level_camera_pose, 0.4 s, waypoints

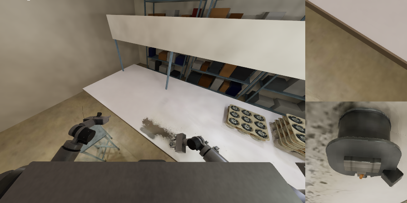R 188 860 266, -48 86 20, -26 8 -96, 56. L -421 646 428, 1 66 75, 100 -1 -1, 78. Base. Camera 890, 0 72 69, 100 -1 0
R547715316452586520474508404056 L395662357501566575600499499078 B500500500

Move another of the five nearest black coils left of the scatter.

R548703316468593515471506404056 L395662357501566575600499499077
